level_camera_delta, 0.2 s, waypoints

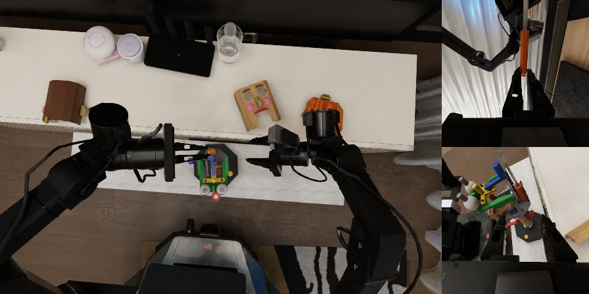R 76 680 23, -92 39 2, 18 39 90, 44. L -32 535 17, 96 26 3, -3 -3 100, 9. Camera 870, -1 100 5, 100 1 0

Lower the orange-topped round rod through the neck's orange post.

R500500500500500500501 L499505501500500499491
